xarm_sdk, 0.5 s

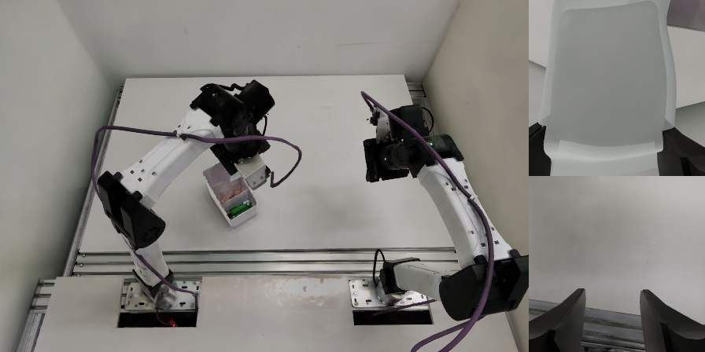R 253 -263 202, 48 9 -87, 17 -99 -1, 38. L 319 106 261, 30 1 -95, -56 81 -17, 61. Camera -175 21 939, 50 0 -86, -1 -100 -1
right.set_servo_cartesian([252.8, -262.8, 202.3, -179.1, -29.4, 9.2])
right.set_gripper_position(352)
left.set_servo_cartesian([319.0, 106.1, 261.1, -170.1, 14.3, -142.6])
left.set_gripper_position(566)

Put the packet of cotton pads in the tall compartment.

right.set_gripper_position(355)
left.set_servo_cartesian([310.0, 132.3, 231.7, -178.9, 18.3, -145.7])
left.set_gripper_position(195)
